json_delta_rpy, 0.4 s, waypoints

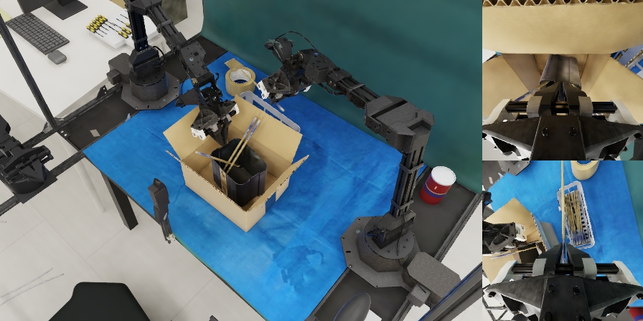R 109 3 215, -7 41 -91, 91 -35 -22, 4. L -65 50 143, -4 -33 -94, 100 2 -5, 0. Camera -617 -523 1074, 46 41 -79, 67 -74 0

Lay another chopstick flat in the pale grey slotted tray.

{"right": {"position": {"x": 39.4, "y": 1.3, "z": -37.3}, "rotation": {"roll": -0.5, "pitch": -5.0, "yaw": 11.1}, "grip": 0.00}, "left": {"position": {"x": 1.1, "y": 2.1, "z": -4.9}, "rotation": {"roll": 1.3, "pitch": 0.0, "yaw": 0.2}}}
